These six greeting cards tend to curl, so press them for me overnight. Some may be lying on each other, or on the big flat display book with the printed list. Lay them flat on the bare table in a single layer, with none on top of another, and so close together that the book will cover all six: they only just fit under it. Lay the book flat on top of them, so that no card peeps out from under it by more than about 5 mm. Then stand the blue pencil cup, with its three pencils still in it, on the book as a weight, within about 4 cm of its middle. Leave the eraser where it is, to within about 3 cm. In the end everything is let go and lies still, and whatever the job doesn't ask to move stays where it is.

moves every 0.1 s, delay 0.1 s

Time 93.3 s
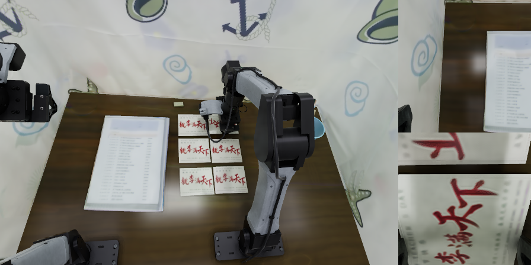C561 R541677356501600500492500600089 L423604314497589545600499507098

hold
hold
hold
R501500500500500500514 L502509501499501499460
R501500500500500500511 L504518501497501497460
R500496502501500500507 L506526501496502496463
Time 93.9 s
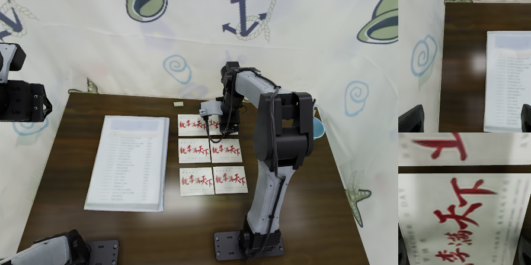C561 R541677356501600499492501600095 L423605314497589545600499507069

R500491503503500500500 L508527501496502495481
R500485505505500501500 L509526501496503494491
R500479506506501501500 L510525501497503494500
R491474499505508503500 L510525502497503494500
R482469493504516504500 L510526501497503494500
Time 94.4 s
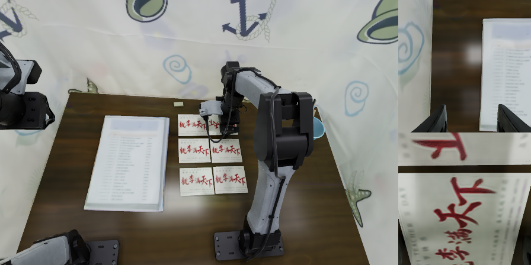C561 R541676356501600499492501600098 L425616315503592538600494506041

R473468488504523506500 L510526502496503494500
R467472484503526507500 L511527502496503494500
R466478479501529508500 L511528502496503494500
R468484474498530508500 L510530502495503494500
R468488472497531508500 L510531502495503494500
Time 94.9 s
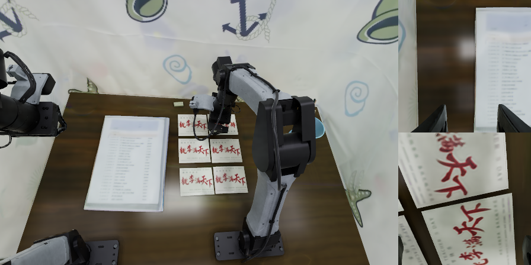C561 R530669352495600502519499598098 L427627315510594533599488504041

R468488472497531508500 L510531503494503493500
R468488472497531508500 L510531502494503493500
R468488473498532508500 L510531502495503493500
R468489475498532509500 L511531501495504494500
R468489475498532509500 L511531501494504494500
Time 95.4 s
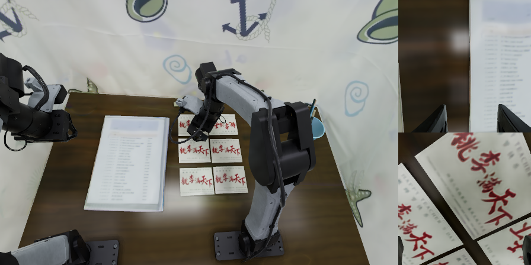C561 R518667343490599500547505588098 L429637316515595528599483503041

R468490474497532509500 L511531501494504493500
R468491474497532509500 L510531501494504493500
R469492474497532508500 L511531500495504493500
R470492474497532508500 L511531500495504493500
R470493474497532508500 L511531499495504493500
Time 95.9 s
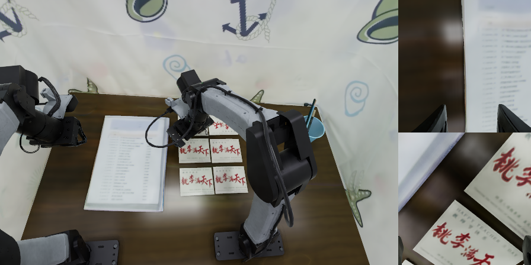C561 R505667335482598502573512567098 L431649317522595521597477502041

R471493474497532509500 L511530499495504493500
R471494474496532508500 L511530499494504493500
R473495475496532508500 L511530499494504493500
R482495482497524506500 L509522499496503495500
R486496484497523506500 L509520498496503495500
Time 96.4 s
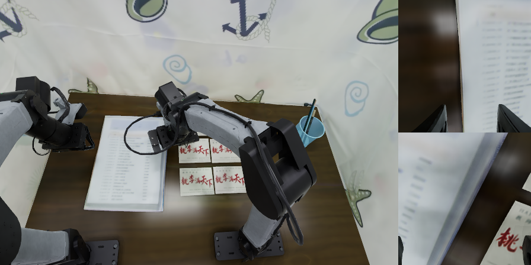C561 R492667326476597505590520537098 L434660317528595513596471501041

R486496486499521506500 L509518498497503495500
R485496484499520505500 L509521498496503495500
R491495487499516504500 L508516497497502496500
R494496491500515504500 L507514497498502496500
R496497494501513503500 L506513497498502496500
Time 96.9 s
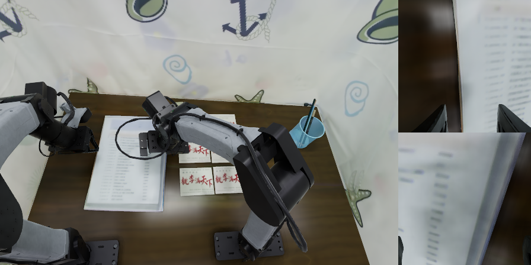C561 R486669322472596507595526519098 L435665318531594511595469501041

R496497493501512503500 L506514497497502496500
R496497493501511502500 L506513497497502496500
R497498493501510502500 L506512497498502496500
R497498494501510502500 L506512497498502496500
R498500494501510502500 L506512496497502496500
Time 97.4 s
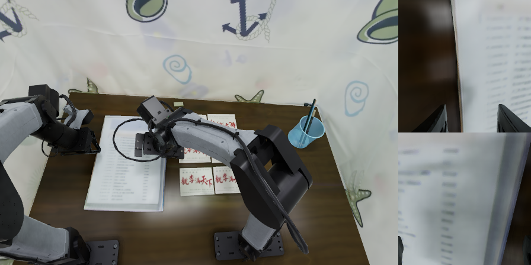C561 R482669320471595509595528509098 L435668318533594509594467500041

R500499495501508502500 L505510496498502497500
R502498496502506501500 L504508497498501498500
R503497497502504500500 L504506497
R503496498502503500500 L504506497
R503495499502502501500 L504505497
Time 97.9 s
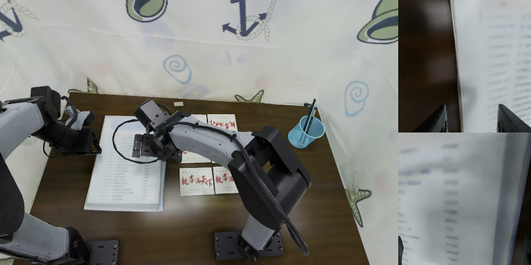C561 R482670319471595510596529504098 L436669318534594508594466500041

R503495499502502501500 L504505497
R502495499502502501500 L504505497
R501495500 L503503498
R500498500 L502501499
hold
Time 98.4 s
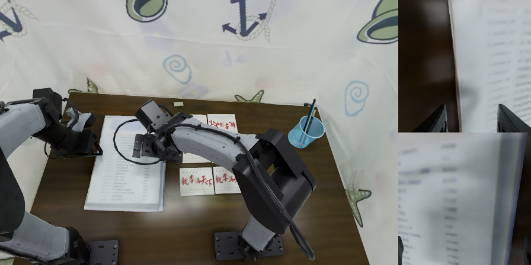C561 R482669319470595512595530502098 L436671317535593506594465500041

hold
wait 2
R500505499500500499500 L501505498498501499500
R500509498499500498500 L502509496497500499500
R501511497498500497500 L502510496496500499500
R501513498497500497500 L501508497496500500500
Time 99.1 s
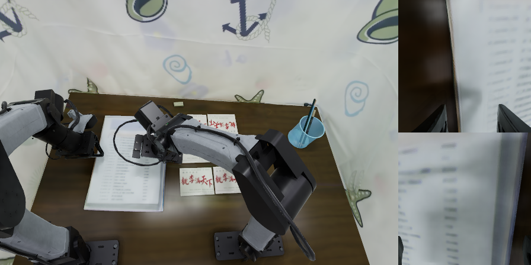C561 R482669319470595513596530502098 L437673316536593504593464500041

R502515498497500496500 L500507498497500500500
R503518497496500496500 L500507497497500500500
R503519497496500495500 L499507497497499501500
R504519497496500495500 L499507497497499501500
R503516498497500496500 L498505498
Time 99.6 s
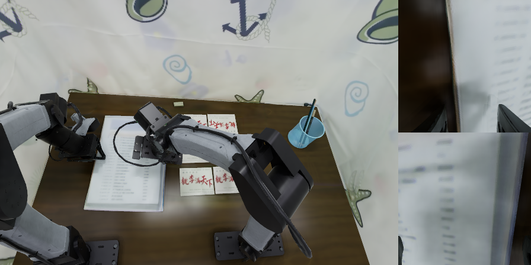C561 R482671318472595511596528502098 L438676315537593500593463501041

R502513498497500497500 L498502499
R502512498497500497500 L497502499
R502512498497500497500 L497502499
R502512498497500497500 L498502499
R502512498498500497500 L497502499
R501509499 L497502499
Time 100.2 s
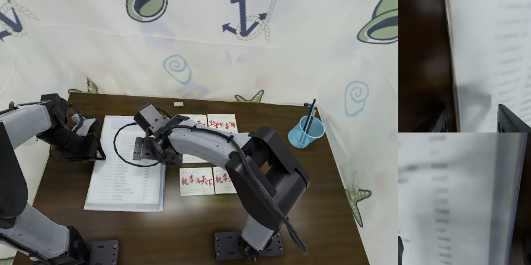C561 R483674318474596509597526501098 L438676315537593499593463502041

R501504500 L497502499
R500504500 L497502499
R500504500 L497502499
R500504500 L497502499
R495501500 L503501501
R490499500500500500500 L508500502500499502500
R484499500 L513499502
R480498499 L516499500
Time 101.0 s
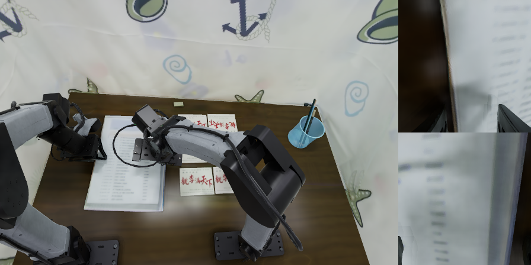C561 R482674318477597511597523501098 L440676316536593500593464500041

R479497499 L516498499
R478497498499500504500 L517498498
R478496498498499505500 L517497498499499497500
R479495498498498506500 L517497498500499495500
R479491498498497507500 L517493498500499493500
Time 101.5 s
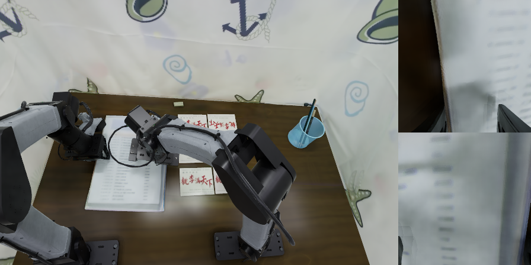C561 R481675318482598512598519500098 L440676316530595499595470501041

R479487497498497508500 L517489498500499493500
R479477497498497508500 L517479498500500493500
R479467497498497508500 L516469500501500493500
R476455499500497510500 L514458505503500494500
R474447502501497512500 L511449514507499494500
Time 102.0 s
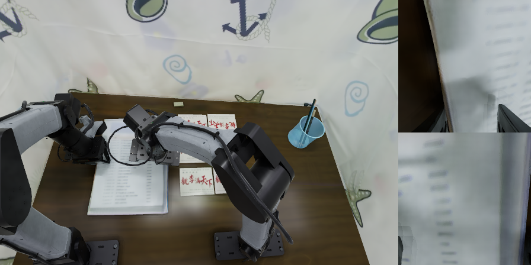C561 R482673317485599508599515499098 L442674312531595493595469503041

R474453502502497513500 L511459516508499495500
R474459502503497514500 L511472514508499495500
R475465501503497514500 L512481510506499494500
R475466501503497513500 L512483508505499494500
R475466501503497513500 L512483508505499494500
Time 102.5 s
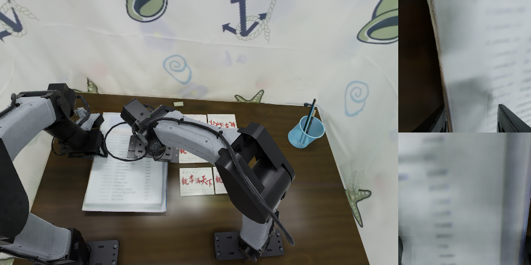C561 R482670318486599507599514499098 L441667314530595496595470503041

R475466501503497513500 L512483508505499494500
R477469500502497513500 L512485508505499494500
R478472499502497512500 L513487506504500493500
R478473499502497512500 L514487506504500493500
R478473499501497512500 L514488506504500493500
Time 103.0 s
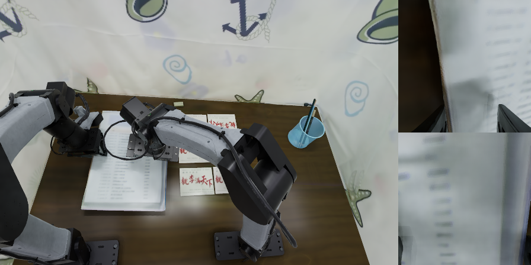C561 R481668318486599508599515499098 L441666314530595497596470503041

R492472502501497512500 L528486509504499493500
R507471506501496512500 L543484512503499493500
R514472507501496512500 L550483513504499492500
R520478505500495511500 L555482514504498490500
R521484501499493510500 L556481515504496490500
R520488499498492510500 L555481516504496490500
